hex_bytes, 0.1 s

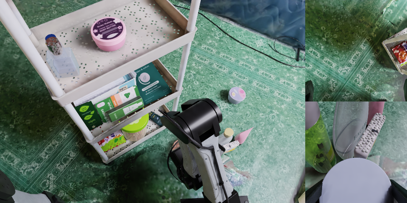R 225 848 240, 59 59 55, 72 -7 -69, 65. L -442 456 285, -1 89 46, 100 -2 6, 98. Camera 945, 0 87 49, 100 0 0

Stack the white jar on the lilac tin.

83B7F67CD7F37F67FC61B800800800800800800000
